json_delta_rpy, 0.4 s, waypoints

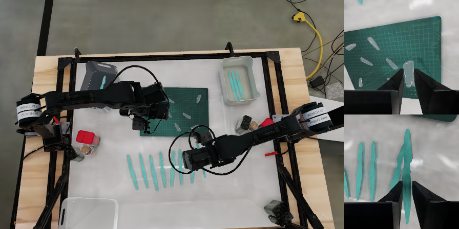R -89 -106 62, -1 19 -98, 16 -97 -19, 11. L 83 81 103, 1 -25 -97, 19 95 -25, 12. Camera -168 15 1017, 26 -2 -97, -4 -100 1

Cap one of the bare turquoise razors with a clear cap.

{"right": {"position": {"x": 16.9, "y": 23.0, "z": 14.6}, "rotation": {"roll": 20.4, "pitch": -10.4, "yaw": 16.7}, "grip": 0.00}, "left": {"position": {"x": -25.1, "y": -9.4, "z": 42.2}, "rotation": {"roll": -22.0, "pitch": -13.4, "yaw": -17.3}, "grip": 0.00}}
